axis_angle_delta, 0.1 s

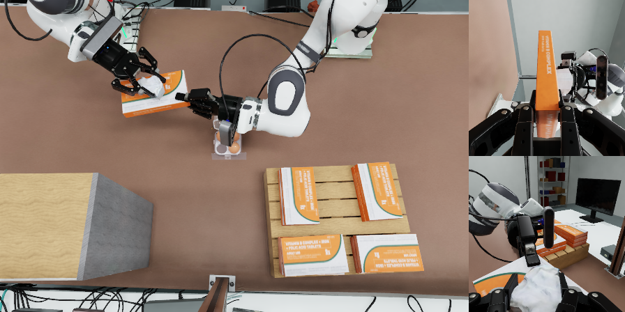R 459 -183 369, 46 83 -31, 88 -48 0, 52. L 478 -121 339, -20 -98 0, -1 0 100, 27. Camera 876 35 1040, -32 0 -95, -2 100 0

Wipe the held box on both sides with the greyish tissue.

right position: 0.6 -7.6 -1.2; rotation: -0.52 0.71 -0.47 2.1; gripper: 1.2
left position: -0.3 0.6 0.0; rotation: 0.00 0.35 -0.94 1.5; gripper: 0.0
